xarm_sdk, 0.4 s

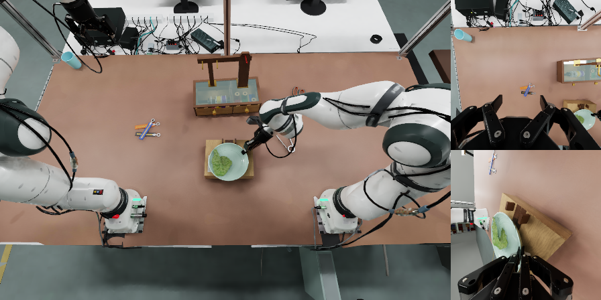R 246 -77 93, -35 59 -73, 38 -62 -68, 6. L 567 495 471, 6 2 -100, -2 -100 -2, 88. Camera -110 8 1027, 37 1 -93, 0 -100 -1
right.set_servo_cartesian([245.7, -76.7, 93.0, -136.9, -0.3, 30.8])
right.set_gripper_position(55)
left.set_servo_cartesian([566.7, 494.6, 470.9, -179.1, -3.4, -0.9])
left.set_gripper_position(850)

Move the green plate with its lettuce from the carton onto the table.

right.set_servo_cartesian([242.8, -79.6, 130.1, -137.1, 0.1, 30.9])
right.set_gripper_position(2)
